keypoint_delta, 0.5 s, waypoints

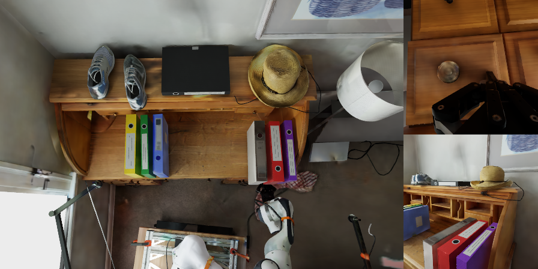R 386 1718 138, -6 53 85, -99 -10 -1, 0. Camera 1794, 0 97 25, 100 0 0

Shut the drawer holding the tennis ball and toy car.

R496484454495511492486509491
